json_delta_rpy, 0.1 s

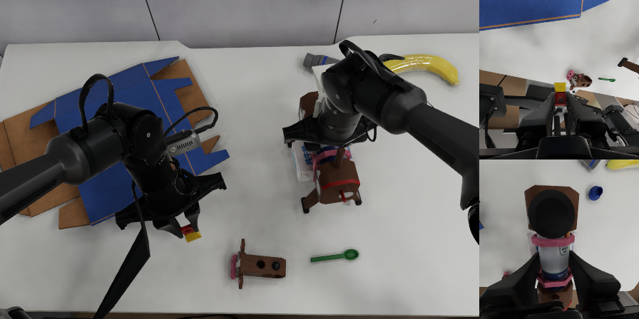R 326 -131 140, 8 1 -100, 16 -99 1, 49. L 178 103 154, -29 -18 -94, 36 -93 7, 20. Camera -11 -21 851, 40 5 -92, 1 -100 -5

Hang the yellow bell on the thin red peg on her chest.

{"right": {"grip": 0.05}, "left": {"position": {"x": 0.4, "y": -3.0, "z": 0.5}, "rotation": {"roll": -0.6, "pitch": -1.1, "yaw": -3.5}, "grip": 0.14}}
